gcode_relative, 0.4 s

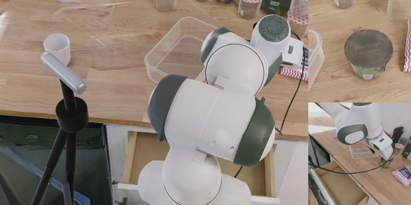R 474 -180 145, 49 -8 -87, -20 -98 -3, 82. Camera -571 47 1235, 63 5 -78, 7 -100 0

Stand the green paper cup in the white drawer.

G91 G1 X17.1 Y-2.4 Z-3.0 A-1.2 B-1.0 C-1.0 S82.3
